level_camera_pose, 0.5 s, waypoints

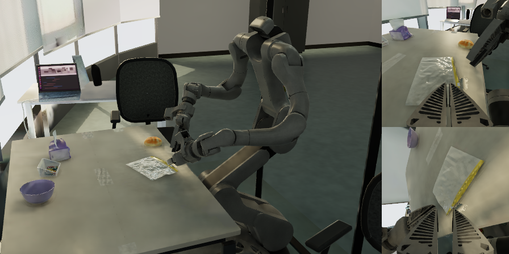R -81 751 1781, -25 63 -73, 13 77 62, 35. L -94 778 1672, -48 55 68, 81 -3 59, 6. Camera 834, 0 34 94, 100 0 0
R480688695475563427513577562035 L477694668452555568581497559006

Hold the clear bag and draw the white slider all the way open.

R484693693473564428519577561029 L472695669458556571586500552000
